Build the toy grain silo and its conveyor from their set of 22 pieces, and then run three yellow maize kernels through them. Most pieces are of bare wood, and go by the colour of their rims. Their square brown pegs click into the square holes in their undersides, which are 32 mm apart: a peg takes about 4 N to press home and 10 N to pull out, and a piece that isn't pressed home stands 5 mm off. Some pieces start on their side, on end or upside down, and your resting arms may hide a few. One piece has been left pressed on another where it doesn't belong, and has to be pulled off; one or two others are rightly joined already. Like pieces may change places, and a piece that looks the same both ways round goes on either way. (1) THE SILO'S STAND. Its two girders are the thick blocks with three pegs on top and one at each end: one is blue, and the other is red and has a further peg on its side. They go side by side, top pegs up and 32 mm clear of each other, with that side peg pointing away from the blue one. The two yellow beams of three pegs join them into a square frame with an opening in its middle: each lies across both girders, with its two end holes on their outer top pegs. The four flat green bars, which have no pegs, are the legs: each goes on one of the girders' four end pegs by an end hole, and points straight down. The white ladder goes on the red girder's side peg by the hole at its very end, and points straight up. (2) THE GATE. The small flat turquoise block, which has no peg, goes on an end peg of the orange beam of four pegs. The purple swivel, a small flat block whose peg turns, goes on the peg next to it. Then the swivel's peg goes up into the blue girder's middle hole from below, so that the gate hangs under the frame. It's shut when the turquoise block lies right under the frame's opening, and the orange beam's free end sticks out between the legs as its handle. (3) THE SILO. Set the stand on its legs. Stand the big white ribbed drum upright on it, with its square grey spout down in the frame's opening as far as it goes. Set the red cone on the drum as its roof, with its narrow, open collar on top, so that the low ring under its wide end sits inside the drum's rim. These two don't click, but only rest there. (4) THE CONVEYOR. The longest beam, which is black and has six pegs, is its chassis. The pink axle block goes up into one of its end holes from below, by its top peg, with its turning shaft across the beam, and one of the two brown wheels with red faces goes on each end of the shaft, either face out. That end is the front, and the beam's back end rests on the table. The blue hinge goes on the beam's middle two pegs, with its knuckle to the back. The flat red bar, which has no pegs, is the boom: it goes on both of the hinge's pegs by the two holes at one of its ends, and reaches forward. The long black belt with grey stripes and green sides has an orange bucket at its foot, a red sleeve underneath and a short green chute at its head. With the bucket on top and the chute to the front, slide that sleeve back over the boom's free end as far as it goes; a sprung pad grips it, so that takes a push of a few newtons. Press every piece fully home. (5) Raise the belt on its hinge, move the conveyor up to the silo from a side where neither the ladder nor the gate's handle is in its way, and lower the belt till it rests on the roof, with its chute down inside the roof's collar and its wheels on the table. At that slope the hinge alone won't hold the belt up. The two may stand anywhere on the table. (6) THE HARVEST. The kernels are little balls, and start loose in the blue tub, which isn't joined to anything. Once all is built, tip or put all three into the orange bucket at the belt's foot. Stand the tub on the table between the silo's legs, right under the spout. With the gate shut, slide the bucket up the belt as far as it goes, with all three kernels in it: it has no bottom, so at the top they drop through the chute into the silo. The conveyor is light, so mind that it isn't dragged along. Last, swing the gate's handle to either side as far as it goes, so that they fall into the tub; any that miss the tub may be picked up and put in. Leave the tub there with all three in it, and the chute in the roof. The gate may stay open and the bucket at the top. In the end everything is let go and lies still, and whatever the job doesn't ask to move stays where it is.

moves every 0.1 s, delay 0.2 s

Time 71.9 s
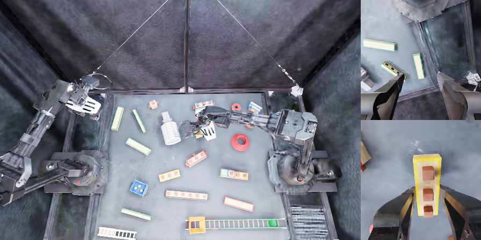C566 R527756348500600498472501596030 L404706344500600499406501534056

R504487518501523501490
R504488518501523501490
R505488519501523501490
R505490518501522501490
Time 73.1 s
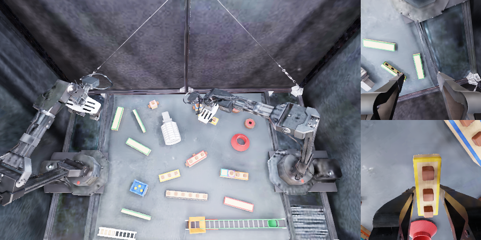C566 R532749362498600501553500585030 L404706344500600499406501534056

R507494519501523500490
R506494519501523500490
R506493518501523500490
R506493518500522500490
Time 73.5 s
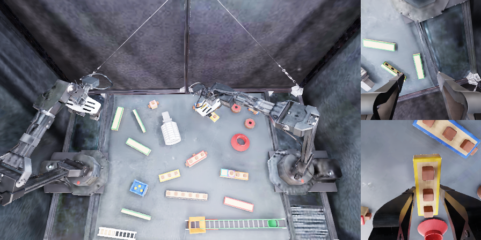C566 R534747367499600501575500567030 L404706344500600499406501534056

R507494519500523500490
R507494518501523500490
R507495518501523500490
R506496518501522500490
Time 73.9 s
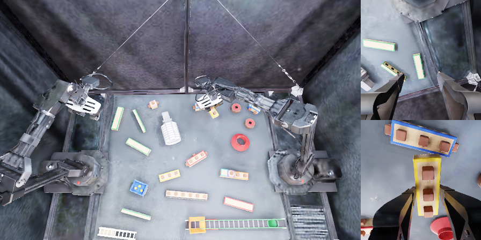C566 R535746371499600501588500547030 L404706344500600499406501534056

R505497513501514500490
R504502509501507500490
R502505505501503500490
R501508504
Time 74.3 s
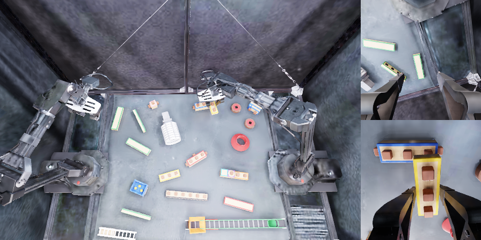C566 R536745376499600501597500523030 L404706344500600499406501534056

R503509503
R504510502500502499490
R504510502
R505509502
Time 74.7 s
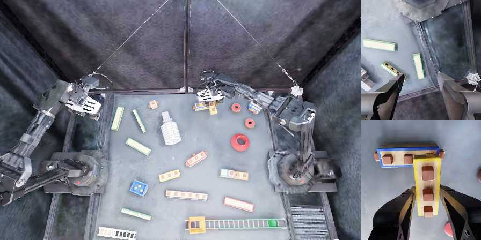C566 R535747376498600502598501522030 L404706344500600499406501534056

R505507502
R505504502
R504502501
R505502501
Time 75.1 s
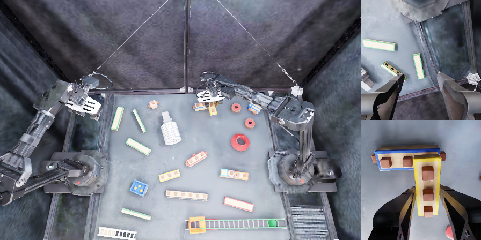C566 R535749376498600502598501521030 L404706344500600499406501534056

R504502501
R504502501
R504502502
R503501502
R502501501
hold
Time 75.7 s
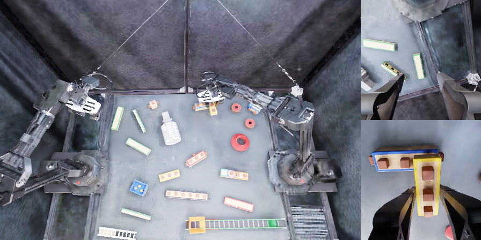C566 R536750377499600502598500520030 L404706344500600499406501534056

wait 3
R500500499
R501501500500501500490
R501502500
R500503499
R500503500
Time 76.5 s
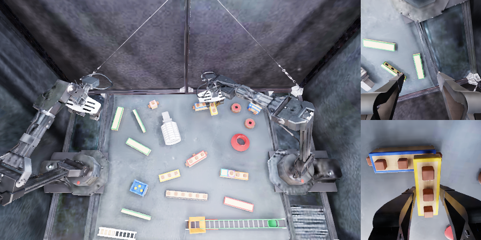C566 R537750377500600502598500520030 L404706344500600499406501534056

R500503500
R500504500
R499503500
R499503500
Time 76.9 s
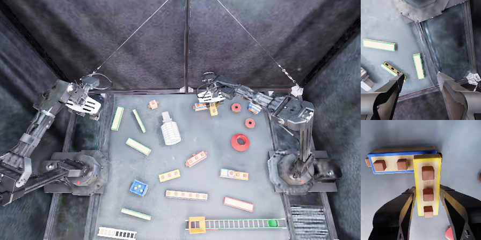C566 R537751377499600502598500519030 L404706344500600499406501534056

R500503500
R501503500
hold
hold
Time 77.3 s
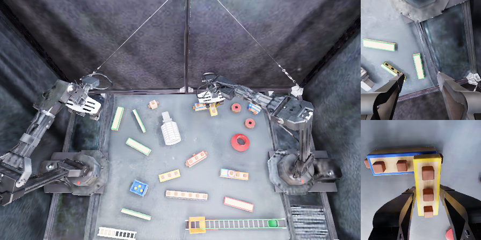C566 R537752377499600502598500519030 L404706344500600499406501534056

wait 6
R500501499
R501501498
R501501497
R501500497
R500498497
R500497497
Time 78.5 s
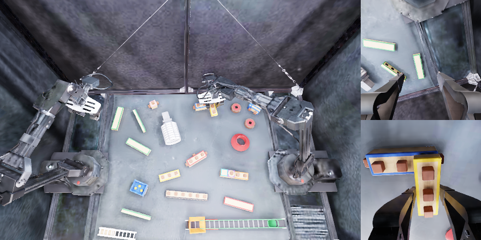C566 R537753376500600502598500519030 L404706344500600499406501534056

R499496498
R499496498
R499496497
R499496498
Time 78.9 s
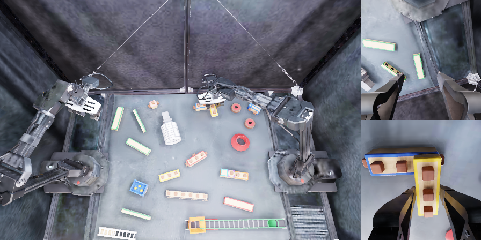C566 R538753376500600502598500519030 L404706344500600499406501534056

R499496499
R499496499
R498496499
R498497500
R498498500
hold
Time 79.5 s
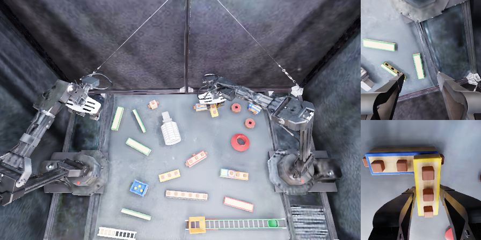C566 R538753376500600502598500519030 L404706344500600499406501534056

hold
R498499499
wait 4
R500502500
R502505499
R502506498499500499490
R503508498
R503509498
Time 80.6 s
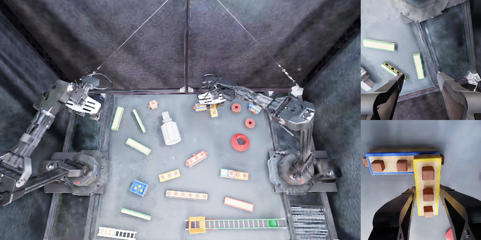C566 R538753376499600502598500519030 L404706344500600499406501534056

R503512498
R504514497
R504515497
R504517497
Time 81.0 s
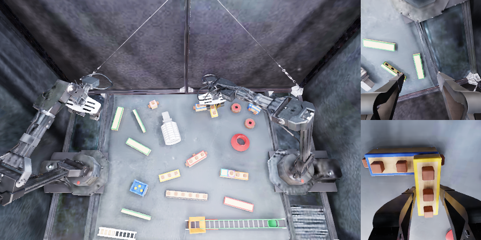C566 R538754375499600502598500519030 L404706344500600499406501534056

R505518497
R505520497
R506522496498500498490
R506523496498500498490
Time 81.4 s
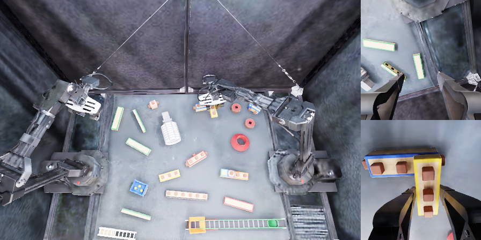C566 R537754375498600503598501518030 L404706344500600499406501534056

R500500500500500500490
hold
R501503500
R501504500
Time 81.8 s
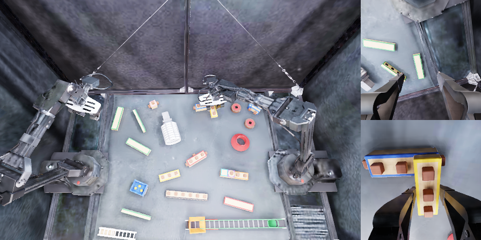C566 R537754375497600504598502518030 L404706344500600499406501534056

R500504499
R501504500
R502506499496500498490
R502509498492500496490
R503512498493500496490
R504515497495500497490
R504515496497500498490
R504516497
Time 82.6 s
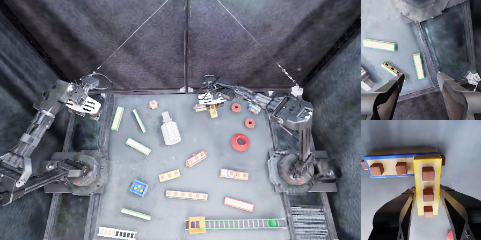C566 R537754375500600500598500518030 L404706344500600499406501534056

R505520495
R505522496
R505523495
R500500500500500500490
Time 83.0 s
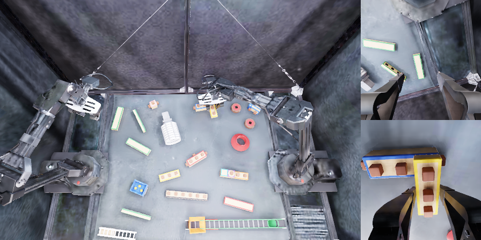C566 R537755375499600500598500518030 L404706344500600499406501534056

hold
R501503499
R501503500
R501503500
R500486497500496500490
R499469495500493500490
R496466491500486501490
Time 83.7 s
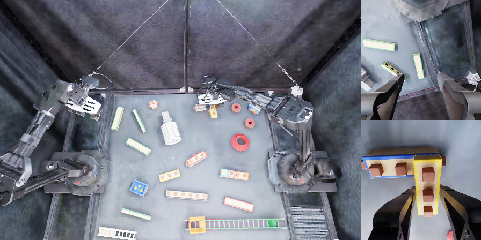C566 R538755375500600500598500518030 L404706344500600499406501534056

R492470488501480502490
R491478486502478501490
R491480485502477501490
R492482485501477501490
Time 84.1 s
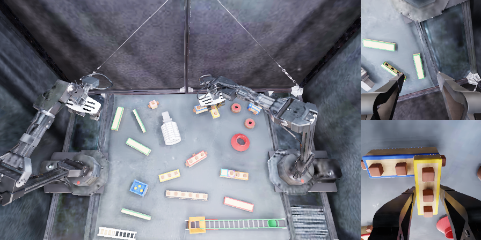C566 R537747371500600499593500536030 L404706344500600499406501534056

R494484485501477501490
R495487485501478501490
R495489484501478501490
R495491483501477501490
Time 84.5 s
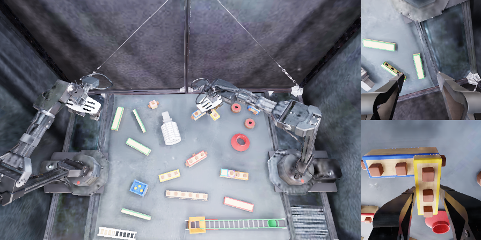C566 R534742366500600500580501561030 L404706344500600499406501534056

R495492483500477501490
R495494483500477500490
R495494483500478500490
R495495483501478501490
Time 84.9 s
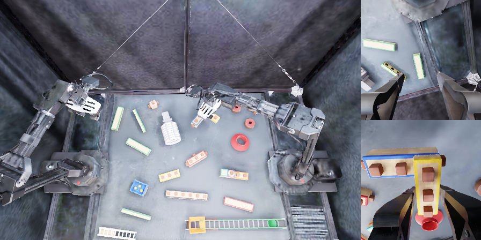C566 R532740361499600500559501581030 L404706344500600499406501534056

R495496483501477501490
R495496483501477501490
R495497483500477500490
R495498483500478500490
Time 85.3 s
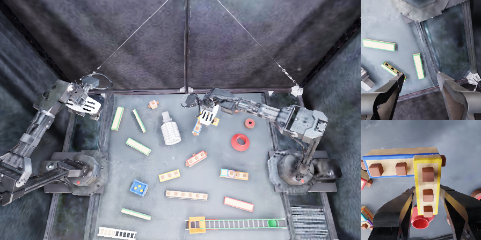C566 R530739355499600500534501594030 L404706344500600499406501534056

R495499483500478500490
R495498484501478501490
R495498483501477501490
R495499483500477500490
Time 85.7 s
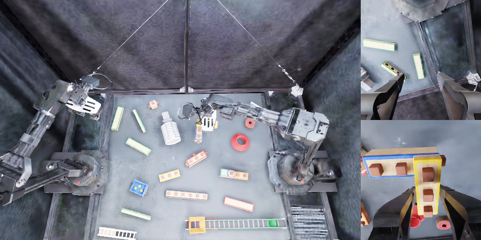C566 R528738350499600500510500599030 L404706344500600499406501534056

R495498483500477500490
R495499483500478500490
R495499483500478500490
R495499483500477500490
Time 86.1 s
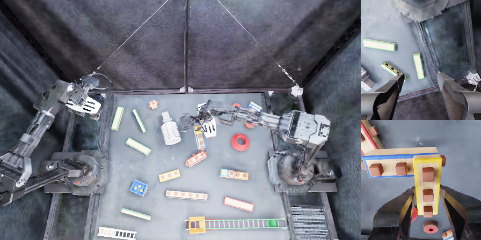C566 R526738344499600500478500598030 L404706344500600499406501534056

R495499482500477500490
R495499483500477501490
R495499483500478501490
R495498483500478500490
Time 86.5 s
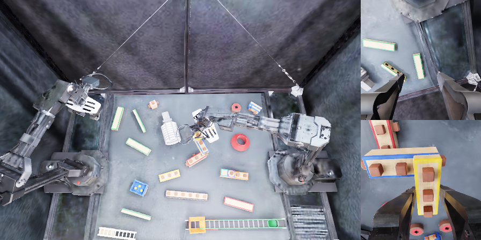C566 R523738338499600500451500587030 L404706344500600499406501534056

R495499482500478500490
R495499482500477500490
R496499482500478500490
R496500483500478500490
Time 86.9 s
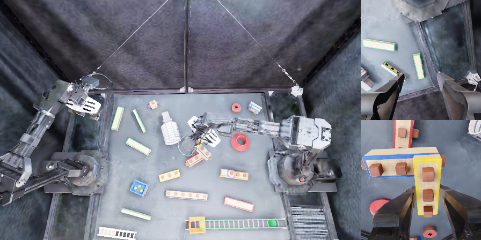C566 R521738333499600500429499570030 L404706344500600499406501534056

R496500484501478500490
R495501482500477500490
R495501482500477500490
R496502482500478500490
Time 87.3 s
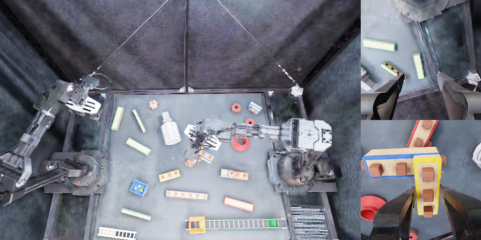C566 R518738327499600501412499548030 L404706344500600499406501534056

R496502483500478499490
R496503483500477499490
R495504483500477499490
R495505483500478500490
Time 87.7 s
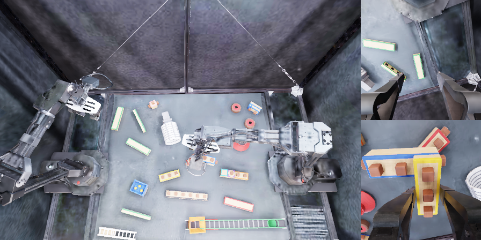C566 R516738321498600501403498525030 L404706344500600499406501534056

R495507483500478499490
R496510483500478498490
R496512483500477498490
R495513482500477498490
